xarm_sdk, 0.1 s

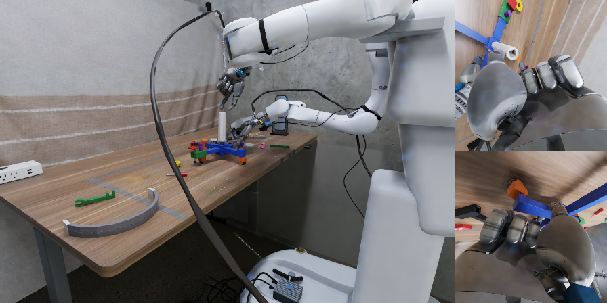R 547 -39 48, 10 44 -89, -98 21 0, 24, tips -48 -146 233, -46 -178 233, -20 -142 134, 1 -143 131, 21 -149 123. L 554 4 227, 19 55 -81, 95 -31 1, 43, tips -69 139 220, -68 193 221, -32 149 122, -11 151 120, 9 157 112. Camera -16 916 329, 50 -82 -27, -85 -52 0
right.set_servo_cartesian([546.8, -39.3, 47.9, -179.8, 26.9, -101.8])
right.set_gripper_position(215)
right.move_thumb(-47.9, -145.7, 232.5)
right.move_index(-46.3, -178.0, 233.1)
right.move_middle(-19.9, -142.3, 134.2)
right.move_ring(1.1, -142.9, 130.8)
right.move_little(20.9, -148.7, 123.5)
left.set_servo_cartesian([553.9, 3.5, 227.0, 179.6, -35.7, 72.0])
left.set_gripper_position(381)
left.move_thumb(-68.7, 139.3, 220.0)
left.move_index(-68.1, 192.8, 220.6)
left.move_middle(-31.6, 148.8, 122.2)
left.move_ring(-10.7, 150.6, 119.7)
left.move_little(9.0, 156.5, 112.4)

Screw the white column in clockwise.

right.set_servo_cartesian([546.7, -39.0, 47.9, -179.7, 26.9, -101.7])
right.set_gripper_position(0)
right.move_thumb(-47.8, -145.2, 232.7)
right.move_index(-46.1, -177.5, 233.0)
left.set_servo_cartesian([558.2, 13.4, 206.4, 180.3, -38.2, 71.0])
left.set_gripper_position(405)
left.move_thumb(-68.3, 140.2, 219.9)
left.move_index(-67.8, 191.9, 220.5)
